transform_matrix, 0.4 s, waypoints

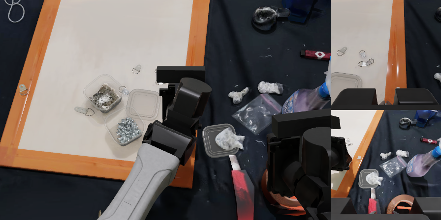R 410 -194 163, 71 6 -70, 9 -100 1, 28. L 582 -37 29, 76 -8 -65, -7 -100 4, 2. Camera 217 13 836, 42 -2 -91, -4 -100 0
right matrix: 0.694 0.087 0.715 0.410 0.065 -0.996 0.058 -0.194 0.717 0.006 -0.697 0.163; gripper: 0.028
left matrix: 0.650 -0.071 0.757 0.582 -0.016 -0.997 -0.080 -0.037 0.760 0.040 -0.648 0.029; gripper: 0.002

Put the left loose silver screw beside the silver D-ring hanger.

right matrix: 0.695 0.087 0.714 0.410 0.065 -0.996 0.058 -0.194 0.716 0.006 -0.698 0.163
left matrix: 0.632 -0.077 0.771 0.586 -0.014 -0.996 -0.088 -0.042 0.775 0.045 -0.631 0.033; gripper: 0.000
